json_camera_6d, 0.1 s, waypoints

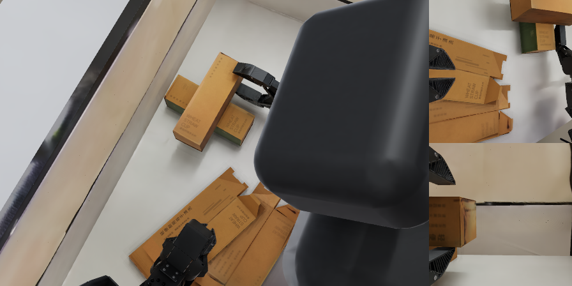R 41 -150 876, -87 -47 13, 0 27 96, 87. L -19 183 786, 35 -24 90, 80 57 -16, 13. Camera 901, 0 -26 -97
{"right": {"position": [0.041, -0.150, 0.876], "rotation": [0.485, -0.843, 0.233, 0.002, 0.267, 0.964], "gripper": 0.087}, "left": {"position": [-0.019, 0.183, 0.786], "rotation": [0.480, -0.781, -0.399, 0.802, 0.575, -0.160], "gripper": 0.013}}

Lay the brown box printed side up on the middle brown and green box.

{"right": {"position": [0.079, -0.154, 0.877], "rotation": [0.478, -0.847, 0.232, 0.003, 0.265, 0.964], "gripper": 0.088}, "left": {"position": [-0.018, 0.184, 0.785], "rotation": [0.485, -0.776, -0.404, 0.797, 0.582, -0.160], "gripper": 0.012}}
